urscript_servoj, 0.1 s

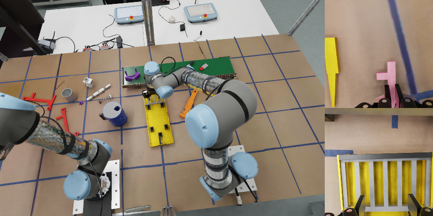R joints 115 -64 101 -129 -89 23, 494 5 48, 0 0 -100, 5 -100 0, 62. L joints -27 -109 -121 -39 91 76, 334 758 14, 0 0 -100, -23 -97 0, 11. Camera -36 -11 1019, 42 -3 -91, -11 -99 -2
servoj([2.0029, -1.1087, 1.7657, -2.2600, -1.5460, 0.4029]) # right
rq_move(76) # right
servoj([-0.4787, -1.9063, -2.1078, -0.6724, 1.5903, 1.3346]) # left
rq_move(224) # left

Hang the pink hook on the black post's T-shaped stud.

rq_move(77) # right
servoj([-0.4801, -1.8945, -2.0993, -0.6919, 1.5907, 1.3334]) # left
rq_move(255) # left
